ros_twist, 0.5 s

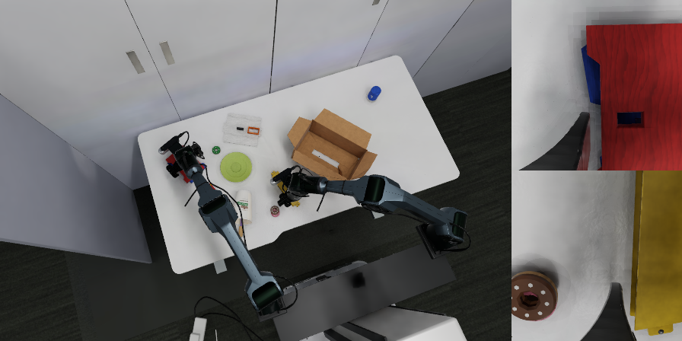R 293 86 30, 1 0 -100, 27 -96 1, 55. L 561 442 37, 25 11 -96, 41 -91 0, 96. Camera 48 321 1455, 26 -9 -96, -32 -95 0

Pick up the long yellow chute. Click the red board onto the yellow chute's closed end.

right_twist: {linear: {x: 0.000, y: 0.000, z: -0.026}, angular: {x: 0.00, y: 0.00, z: 0.00}}
right_gripper: {position: 0.056}
left_twist: {linear: {x: 0.004, y: 0.006, z: -0.025}, angular: {x: 0.00, y: 0.00, z: 0.00}}
left_gripper: {position: 0.097}
